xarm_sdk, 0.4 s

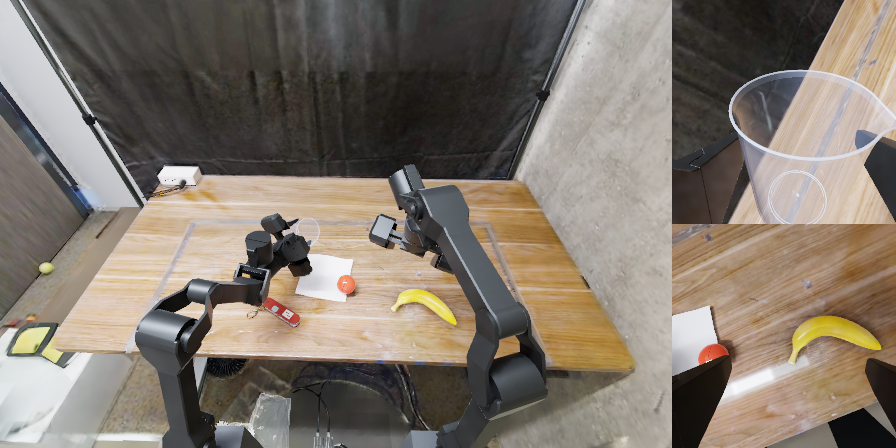R 361 -185 240, 37 -12 -92, -43 -90 -6, 86. L 511 88 145, 89 -44 -15, -36 -45 -82, 68. Camera -87 -27 790, 70 2 -71, 2 -100 -1
right.set_servo_cartesian([360.6, -185.1, 239.9, -176.5, -22.7, -26.6])
right.set_gripper_position(850)
left.set_servo_cartesian([511.0, 88.2, 144.6, -100.3, -34.1, -110.5])
left.set_gripper_position(671)

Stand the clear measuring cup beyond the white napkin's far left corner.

right.set_servo_cartesian([360.3, -185.1, 239.9, -176.5, -22.7, -26.5])
left.set_servo_cartesian([521.6, 126.7, 140.0, -98.0, -24.5, -110.8])
left.set_gripper_position(616)
